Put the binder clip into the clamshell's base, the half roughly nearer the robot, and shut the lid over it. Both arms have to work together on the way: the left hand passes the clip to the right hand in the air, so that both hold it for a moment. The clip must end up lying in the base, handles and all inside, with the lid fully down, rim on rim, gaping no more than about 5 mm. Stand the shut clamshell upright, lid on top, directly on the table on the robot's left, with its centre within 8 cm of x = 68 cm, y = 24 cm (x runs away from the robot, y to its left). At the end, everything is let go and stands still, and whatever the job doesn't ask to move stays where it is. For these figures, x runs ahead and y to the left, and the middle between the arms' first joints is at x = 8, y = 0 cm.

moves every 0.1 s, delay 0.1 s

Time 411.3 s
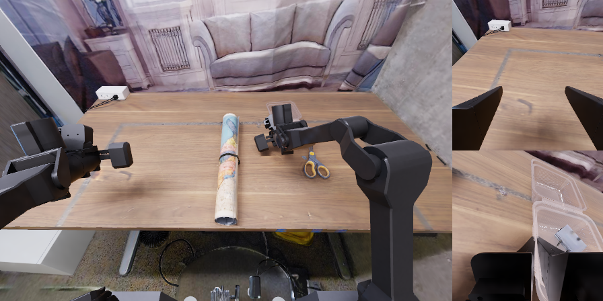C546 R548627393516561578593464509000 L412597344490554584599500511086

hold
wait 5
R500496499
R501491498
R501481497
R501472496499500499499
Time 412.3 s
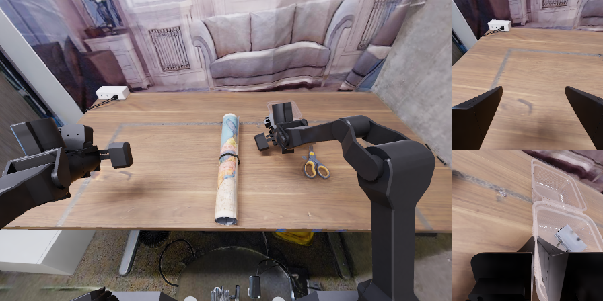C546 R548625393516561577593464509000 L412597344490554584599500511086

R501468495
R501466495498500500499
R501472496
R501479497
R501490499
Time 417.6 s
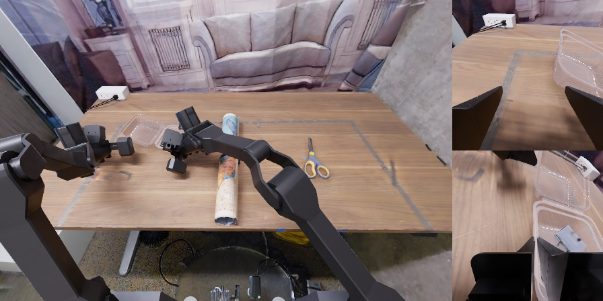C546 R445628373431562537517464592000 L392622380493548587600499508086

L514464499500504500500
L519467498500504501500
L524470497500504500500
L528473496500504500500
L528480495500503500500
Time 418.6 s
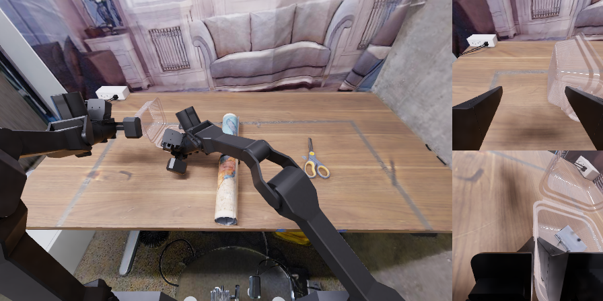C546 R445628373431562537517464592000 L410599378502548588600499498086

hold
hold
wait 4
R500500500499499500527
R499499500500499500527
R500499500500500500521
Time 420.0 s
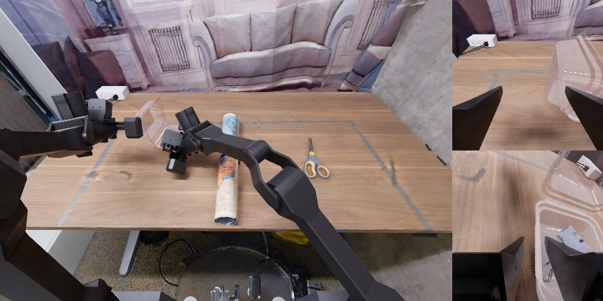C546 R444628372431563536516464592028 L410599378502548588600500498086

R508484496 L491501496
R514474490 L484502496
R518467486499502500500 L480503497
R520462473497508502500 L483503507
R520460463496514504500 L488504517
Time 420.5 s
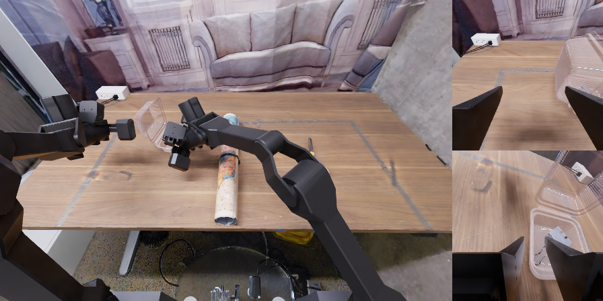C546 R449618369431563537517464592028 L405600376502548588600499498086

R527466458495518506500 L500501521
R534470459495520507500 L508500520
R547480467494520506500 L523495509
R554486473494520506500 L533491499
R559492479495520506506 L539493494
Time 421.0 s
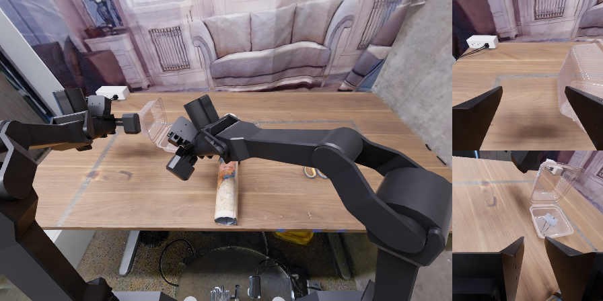C546 R467600349441560553549475583028 L408600384502548588600499497086

R561495481495520506506 L538496492
R561496482495519505507 L537503491
R562497482495519505500 L537508492
R556497484495517505500 L536516493500500499500
R549497486495515505500 L534520493
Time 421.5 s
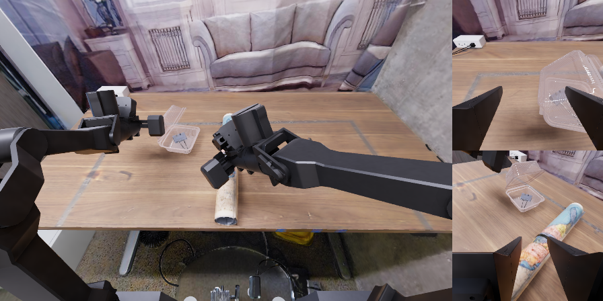C546 R497595339456560567576486563035 L428601380503548588600500497086

R533498490497511503500 L527522495
R521499494499507502500 L521522496
R510501497499503500500 L513517497
R504500499 L508511498
L502505500
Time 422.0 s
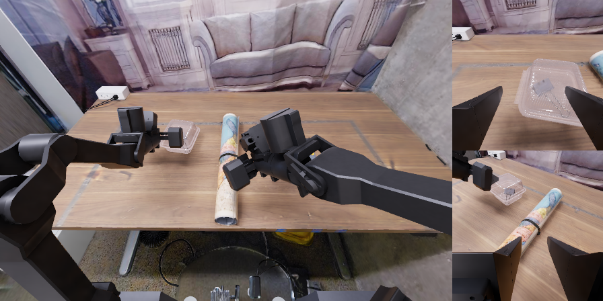C546 R510594336463561570585491552035 L440610378503548588600499497086

hold
hold
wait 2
L501491495
L501482490
L509474478
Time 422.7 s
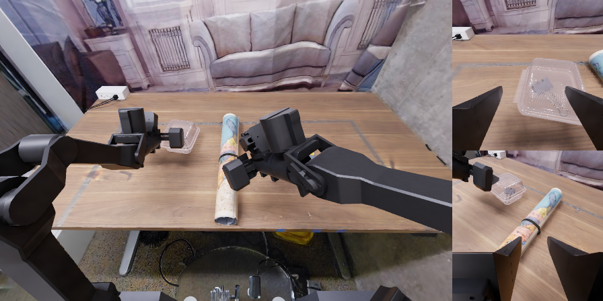C546 R510594336463561570585491552035 L440610377503548588600499497086

L518472468
L521475467
L520480470
L514487479
L509492487
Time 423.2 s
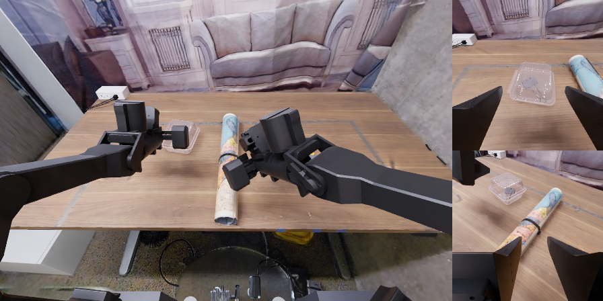C546 R510594336463561570585491552035 L449596363503548588600500497086

L503496495
L501499498
hold
hold
hold
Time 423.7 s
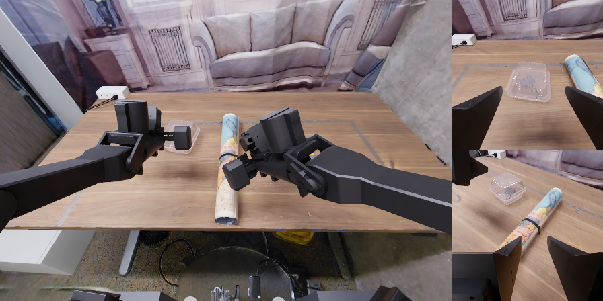C546 R510594336463561570585491552035 L450594361503548588600500497086

hold
hold
hold
hold
hold
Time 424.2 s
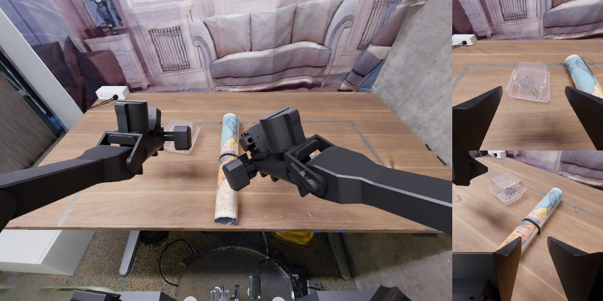C546 R510594336463561570585491552035 L450594361503548588600500497086

hold
hold
hold
hold
hold
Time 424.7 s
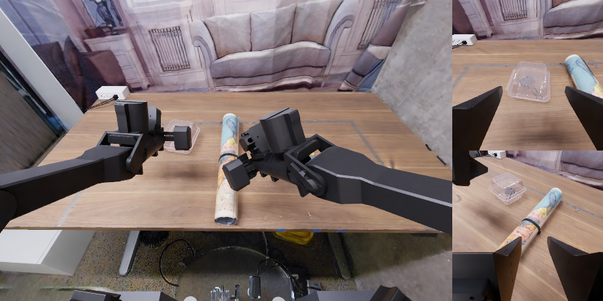C546 R510594336463561570585491552035 L450594361503548588600500497086

done
